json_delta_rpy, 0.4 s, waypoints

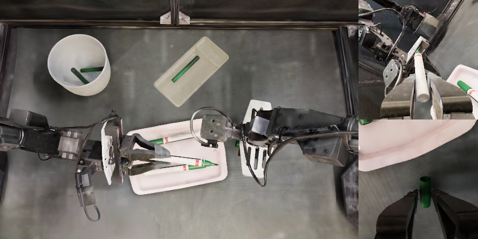R 111 -165 22, 1 2 -100, 99 -17 1, 14. L 68 16 126, -16 -99 2, -58 8 -81, 13. Camera -3 -5 703, 25 -1 -97, 1 -100 1

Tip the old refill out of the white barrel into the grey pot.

{"right": {"position": {"x": -1.6, "y": -7.4, "z": -12.1}, "rotation": {"roll": -1.0, "pitch": 0.6, "yaw": 0.5}, "grip": 0.44}, "left": {"position": {"x": 0.0, "y": 0.0, "z": -0.2}, "rotation": {"roll": 0.0, "pitch": 0.1, "yaw": 0.0}, "grip": 0.00}}
